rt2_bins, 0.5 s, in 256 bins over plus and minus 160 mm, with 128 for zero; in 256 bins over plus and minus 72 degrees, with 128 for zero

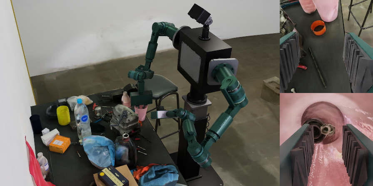R 279 -180 71, -2 -6 -100, -98 18 1, 25. L 263 60 205, 11 -77 -63, -98 2 -20, 39. Camera 866 1413 1391, -28 -78 -56, -94 34 0

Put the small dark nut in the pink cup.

0 128 128 137 128 128 128 184 128 128 128 128 128 128 128
